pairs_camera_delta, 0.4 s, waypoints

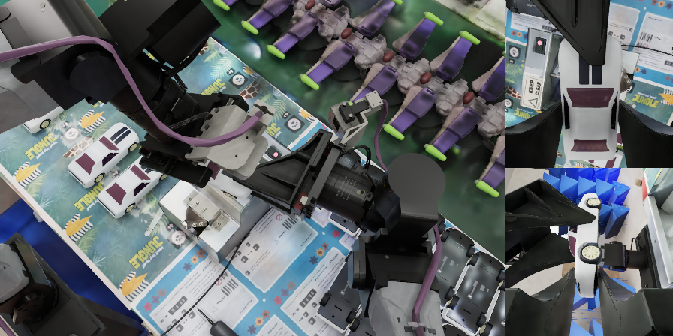R -6 11 571, -88 -43 20, 7 30 95, 22. L -54 -11 574, 54 49 69, -46 85 -25, 52. Camera 758, 0 -40 -92

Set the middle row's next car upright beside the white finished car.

R: position x=+0 y=+0 z=+0 grip=+26 | L: position x=+0 y=+0 z=+0 grip=-15
